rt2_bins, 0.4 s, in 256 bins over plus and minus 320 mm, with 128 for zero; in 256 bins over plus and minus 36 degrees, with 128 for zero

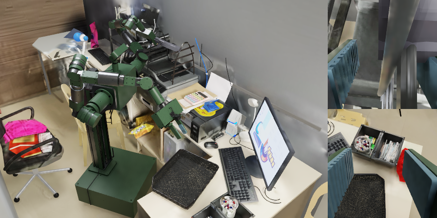R 589 -463 487, 65 -19 -74, -27 -96 1, 43. L 50 525 496, 27 54 -80, 89 -45 0, 46. Camera 872 -1473 1341, -28 78 -56, 94 34 0

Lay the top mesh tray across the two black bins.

0 128 128 128 128 128 128 124 127 125 131 128 128 128 120
